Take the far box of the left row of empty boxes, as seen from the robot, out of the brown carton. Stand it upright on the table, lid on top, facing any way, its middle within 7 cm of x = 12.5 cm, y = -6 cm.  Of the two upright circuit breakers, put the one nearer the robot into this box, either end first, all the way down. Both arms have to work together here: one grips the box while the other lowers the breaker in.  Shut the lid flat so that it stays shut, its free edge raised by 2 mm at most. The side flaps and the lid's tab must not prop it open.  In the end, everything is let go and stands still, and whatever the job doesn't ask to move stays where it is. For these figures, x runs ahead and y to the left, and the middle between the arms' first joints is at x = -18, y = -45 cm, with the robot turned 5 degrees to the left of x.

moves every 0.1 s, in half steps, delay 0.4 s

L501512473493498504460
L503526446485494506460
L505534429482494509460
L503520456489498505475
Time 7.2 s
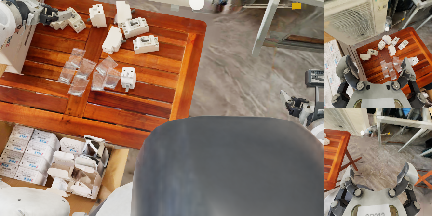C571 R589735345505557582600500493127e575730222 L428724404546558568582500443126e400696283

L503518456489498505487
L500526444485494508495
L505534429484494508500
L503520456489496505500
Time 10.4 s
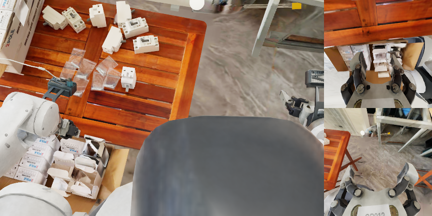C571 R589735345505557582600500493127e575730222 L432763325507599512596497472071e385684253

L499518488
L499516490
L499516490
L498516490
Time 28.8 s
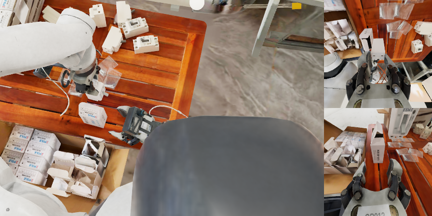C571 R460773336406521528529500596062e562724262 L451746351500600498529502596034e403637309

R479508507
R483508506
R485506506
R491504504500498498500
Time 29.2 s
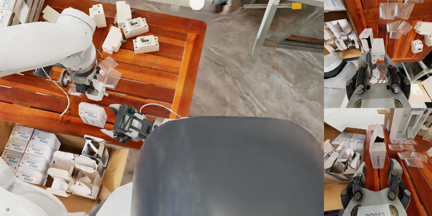C571 R454774338406520528528500596062e556721266 L451746351500600498529502596034e403637309

R490504502
R488504503
R486504503
R493504504
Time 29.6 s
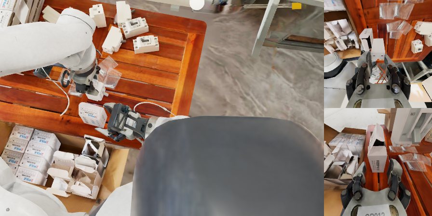C571 R451775339406521527528500596062e551719268 L451746351500600498529502596034e403637309

R499504502500500500460
R502502500500500500460
R502502500500500500460
R502502500500500500460
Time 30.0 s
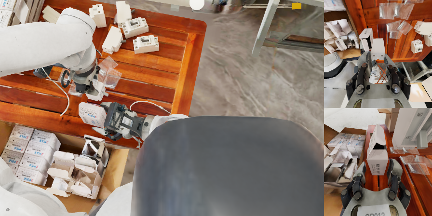C571 R448775339406521527527500596062e548716270 L451746351500600498529502596034e403637309

R500502498498500500460
R500500498498500500460
hold
hold
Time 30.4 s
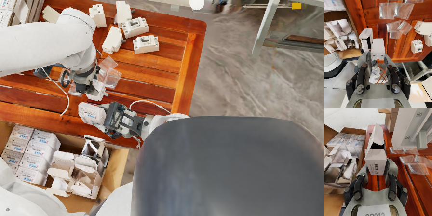C571 R448775339406521527527500596041e547716271 L451746351500600498529502596034e403637309

hold
hold
L499502488500502500490
L496504476500504502490
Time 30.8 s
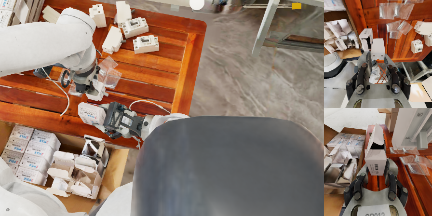C571 R448775339406521527527500596041e547716271 L451746351500600498529502596034e402637309

L494492475
L495476481
L496470484
L496474483
L493478481e490480484
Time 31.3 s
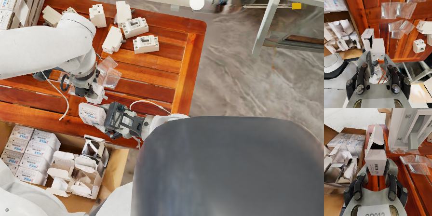C571 R448775339406521527527500596041e547716271 L451746348499600498530502595034e401637308

L493482479e490480484
L491488473
L492492469
L493500463
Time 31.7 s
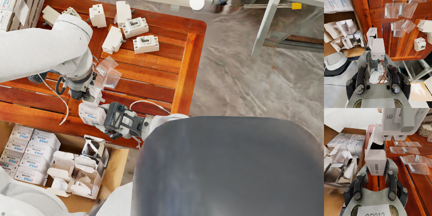C571 R448775339406521527527500596041e547716271 L449740344499600498530502595034e398634304

L492506461
L500512485
L510514514
L517522518
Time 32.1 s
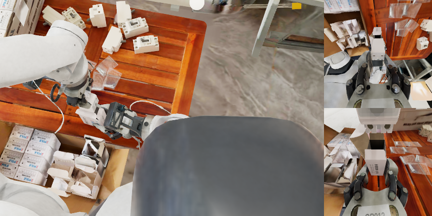C571 R448775339406521527527500596041e547716271 L448739339499600498530502595034e395633301

L518528506
L523518494
L529506491e524490521
L500502500e507492504
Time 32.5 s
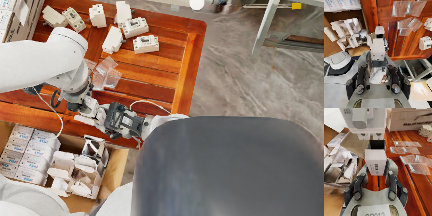C571 R448775339406521527527500596041e547716271 L449741338500600498530502595034e395633301

L469502510
L464502511
L472500511
L475500508
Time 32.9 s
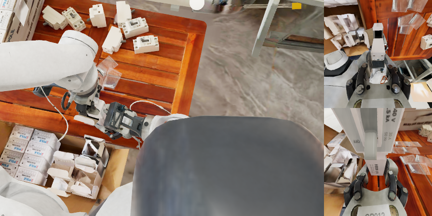C571 R448775339406521527527500596041e547716271 L453744337500600498531502595034e399633304

L477500508
L485500506
L497504503
L506508499
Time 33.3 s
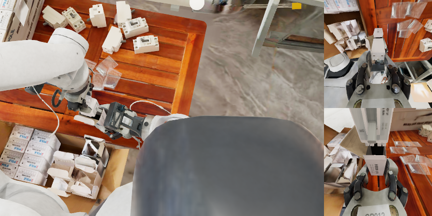C571 R448775339406521527527500596041e547716271 L447744339499600498531502595034e397633303

L509510496e516490513
L507512496e516490513
L500512498
L498510500
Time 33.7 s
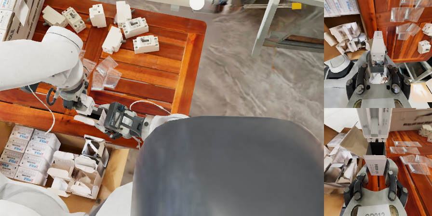C571 R448775339406521527527500596041e547716271 L445744340499600498530502595034e396634302

L498506499
L500504500
hold
hold
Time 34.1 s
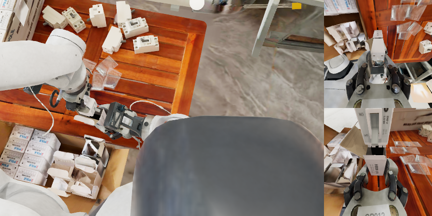C571 R448775339406521527527500596041e547716271 L446746340499600498530502595034e398633303

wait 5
L500508500500500498490
L500518500497500497490
L498536499
L498546500496500501490
L500552498494500501490
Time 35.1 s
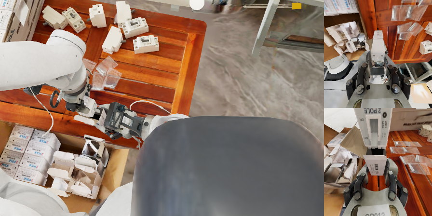C571 R448775339406521527527500596041e547716271 L446747340500600498530502595034e398633304

L500552500
L498540499497498503490
L497526497
L498510500498500500514
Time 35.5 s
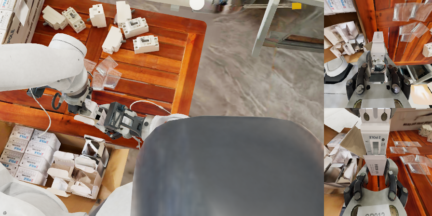C571 R448775339406521527527501596041e547716271 L446754340501600496530504595034e400636307

L498504499498500500509
L500500500500500500507
hold
hold
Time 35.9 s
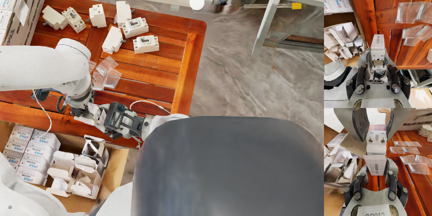C571 R448775339406521527527501596041e547716271 L446761340500600494530506595034e404639311

hold
L498484499
L498466499
L500454502
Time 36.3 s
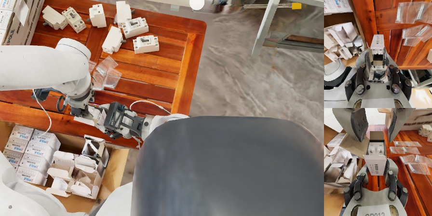C571 R448775339406521527527501596041e547716271 L446761340500600494530506595042e403639310

L500454502
L500472502
L500490500
hold
hold
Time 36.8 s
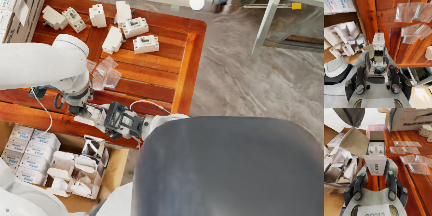C571 R448775339406521527527501596041e547716271 L446754340500600494530506595042e402637308

hold
hold
hold
hold
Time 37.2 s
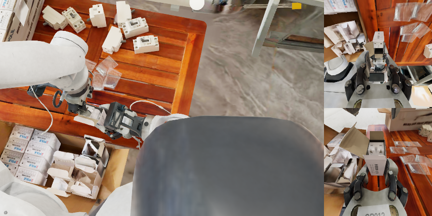C571 R448775339406521527527501596041e547716271 L446753340500600494530506595042e400636306

L477496483500500485520
L452494467503500470520
L460498471500496477514
L467514484496496474500
L460524496492500467500
L453542495491496480500
L471550501497496497500
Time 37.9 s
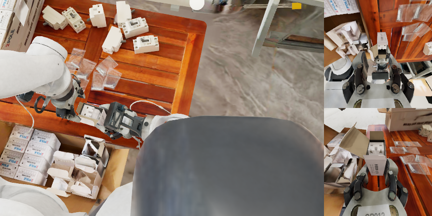C571 R448775339406521527527501596041e547716271 L439752335513599495530501595062e391639297

L500540498
L508530492
L520514491e516494521
L527502491e512492515
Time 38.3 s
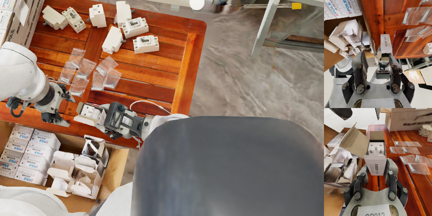C571 R448775339406521527527501596041e547716271 L434759335528596492530499595062e387642292

L531500490
L531504490
L525508492
L517510494
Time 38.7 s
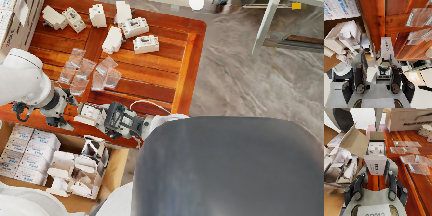C571 R448775339406521527527501596041e547716271 L437762334527596491530500595062e390642296

L510508498
L506504499
L517488496
L531476490
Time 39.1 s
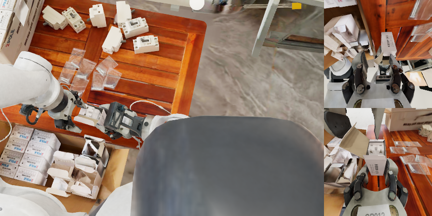C571 R448775339406521527527501596041e547716271 L441763333527596492530500595062e391642298

L543468489
L547470488
L560482483
L572492482
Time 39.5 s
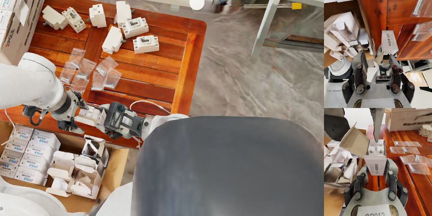C571 R448775339406521527527501596041e547716271 L445761331526596491530501595062e392642299

L546498486
L520510491
L509522496
L501526498
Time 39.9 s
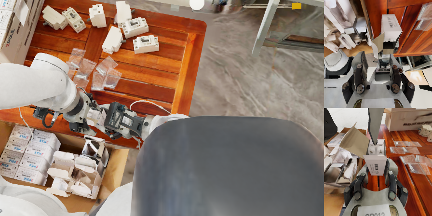C571 R448775339406521527527501596041e547716271 L454758329527596492529500596062e393640300

L494524501
L481512507
L473502509
L468502510
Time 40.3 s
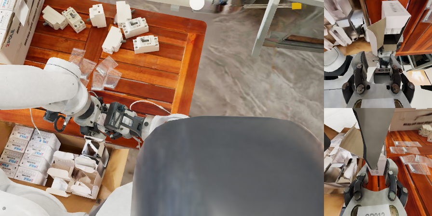C571 R448775339406521527527501596041e547716271 L458760327527596491530500595062e396641303

L470504512e483510484
L477510508e489512488
L487514505
L494508501
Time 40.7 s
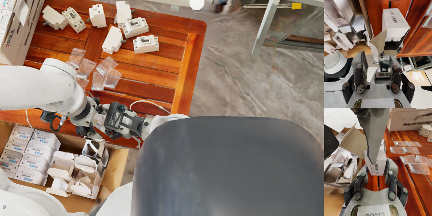C571 R448775339406521527527501596041e547716271 L454762328527596491531500595062e395642303

L497504503
L496498509513500503500
L494496516524498504500
L497494513524498504500
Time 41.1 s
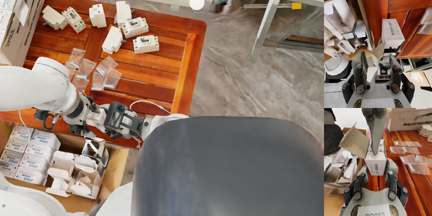C571 R448775339406521527527501596041e547716271 L451763329527596491530500595062e393643301

L497494511521498503500
L497492511521500503500
L497494511522498505500
L500496508517498504500
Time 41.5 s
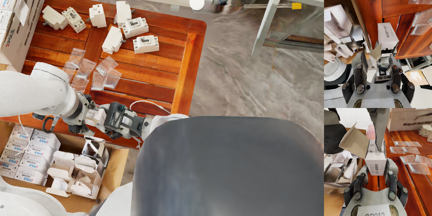C571 R448775339406521527527501596041e547716271 L449763332524597504529489595062e391643298

L502498500506500500500
hold
hold
hold
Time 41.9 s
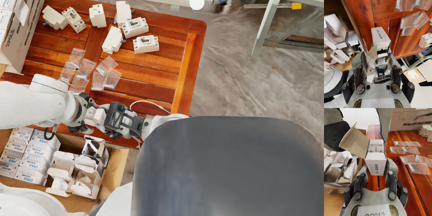C571 R448775339406521527527501596041e547716271 L449761335521596519529475593062e388644295

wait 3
L495490512506496515500
L491480521510492531500
L509474527500498523500
L518480529486502510500
L512486538481500507500
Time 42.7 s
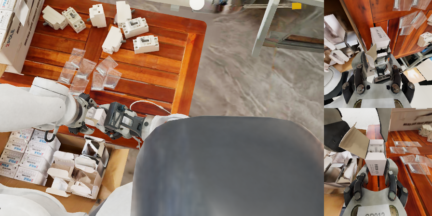C571 R448775339406521527527501596041e547716271 L448761335519596520529476593062e389643295

L513488542481500507500
L510498541481502507500
L510508539481502507500
L508514531489500505500
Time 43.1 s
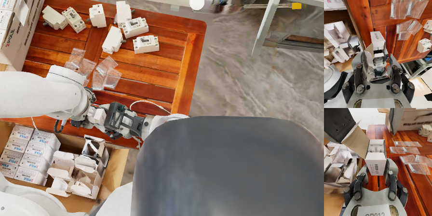C571 R448775339406521527527501596041e547716271 L448758338505599514529485594062e395641302

L507514529
L506510515
L505508511
L507510511
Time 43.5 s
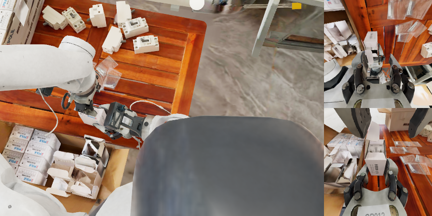C571 R448775339406521527527501596041e547716271 L450759345501600500530500595062e403640311

L505510513
L504506507
L503508505
L503512503
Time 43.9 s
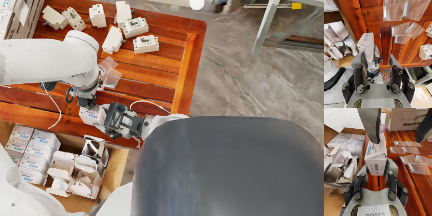C571 R448775339406521527527501596041e547716271 L451761348500600499530501595062e407641313

L503510503
L503504503
L505502503
L504500501
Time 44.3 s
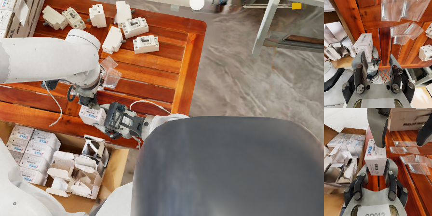C571 R448775339406521527527501596041e547716271 L451763349500600499530501595062e408642315

L502500501e495508497
hold
hold
hold
hold
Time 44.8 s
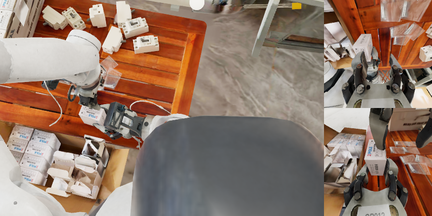C571 R448775339406521527527501596041e547716271 L451763350500600499530501595063e409643315

hold
R500500500500500500521 L502490500
R500500500500500500521 L502478500
R523496494500500500519 L500450506
R547490488500500500505 L499430513
R539494490 L501450514
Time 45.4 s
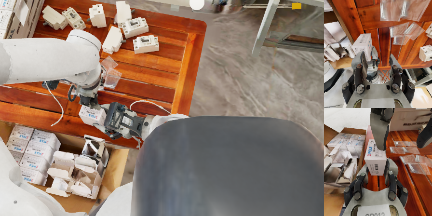C571 R448775339406521527527501596042e549717270 L451763350500600499530501595063e408643314

R532484488 L502462516
R536478487 L498464515
R545482489 L497460521
R534482489 L499466519
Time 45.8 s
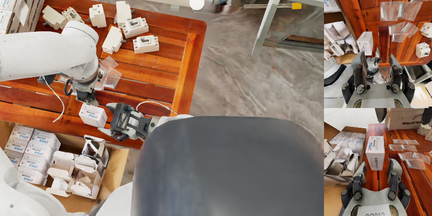C571 R454775338406521527527500596061e556721266 L451753351500600499530501595063e405639312

R521488493 L500478515
R519476495 L498474517
R523460494 L497464521e508472498
R518468498 L499470521e508474500
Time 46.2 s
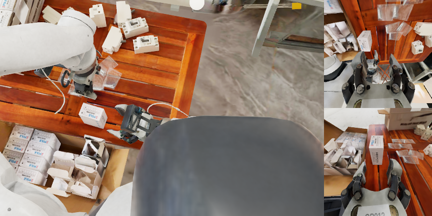C571 R461771336406521526527500596061e564724262 L450747353500600499530501595063e405636311

R508486498 L499486511
hold
hold
hold
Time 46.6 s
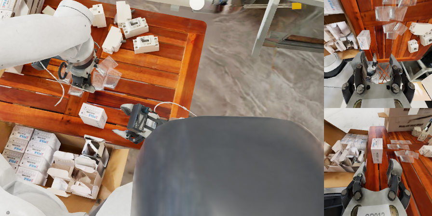C571 R465766335406521526527500596061e569725259 L450743356500600499530501595063e405634310

hold
hold
hold
hold
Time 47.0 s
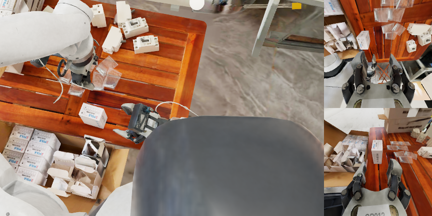C571 R465765335406521526527500596061e570726258 L450742356500600499530501595063e405633310

hold
hold
hold
hold
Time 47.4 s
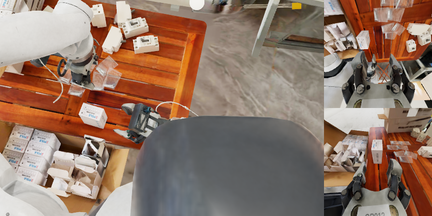C571 R465765335406521527527500596061e570726258 L450742357500600499530500595063e405632310

hold
hold
hold
hold
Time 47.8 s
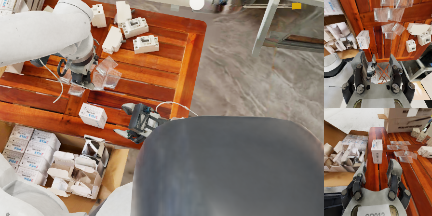C571 R465765335406521527527500596061e570726258 L450742357500600499530500595063e405632310

hold
hold
hold
hold
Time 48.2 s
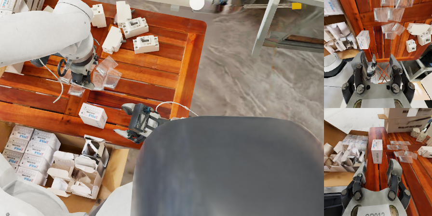C571 R465765335406521527527500596061e570726258 L450742357500600499530500595063e405632310

done
